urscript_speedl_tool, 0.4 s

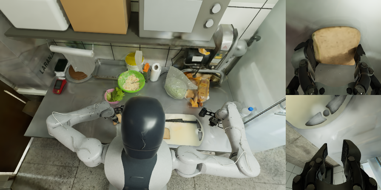R 552 1016 350, 0 100 -1, 63 1 78, 30. L -217 1152 441, 21 98 8, 36 0 -93, 79. Camera 1167, 1 86 51, 100 -1 0

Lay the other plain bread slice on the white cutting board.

speedl(in_tool([0.000, 0.000, 0.000, 0.00, 0.00, 0.00]), a=5) # right
rq_move(191) # right
speedl(in_tool([0.007, 0.000, -0.033, 0.00, 0.00, 0.00]), a=5) # left
rq_move(93) # left
